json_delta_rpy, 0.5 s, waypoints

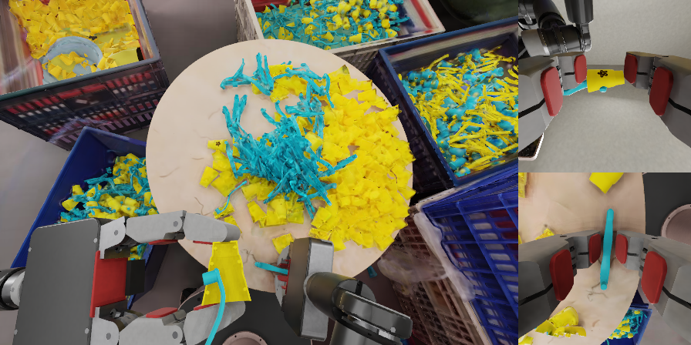R 320 -104 6, -1 2 -100, -96 27 1, 25. L 369 17 404, 3 -92 39, 100 4 0, 51. Camera 393 9 668, 27 -10 -96, -7 -99 9

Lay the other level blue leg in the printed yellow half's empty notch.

{"right": {"position": {"x": 0.1, "y": 0.1, "z": 1.1}, "rotation": {"roll": -0.5, "pitch": 0.1, "yaw": 0.0}, "grip": 0.17}, "left": {"position": {"x": 0.0, "y": 0.0, "z": -0.1}, "rotation": {"roll": 0.0, "pitch": 0.1, "yaw": 0.0}}}
